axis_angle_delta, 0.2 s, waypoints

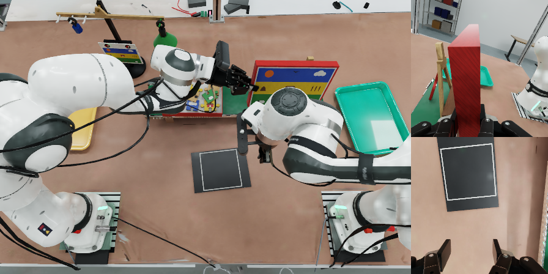R 194 -135 234, 0 0 -100, 100 0 0, 61. L 408 -120 289, -11 -93 -34, -95 0 32, 29. Camera -39 29 1042, 32 3 -95, -1 -100 -3

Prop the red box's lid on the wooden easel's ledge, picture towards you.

right gripper: 6.1
left position: 2.5 -4.8 -1.2; rotation: -0.48 -0.75 0.45 1.9; gripper: 0.0
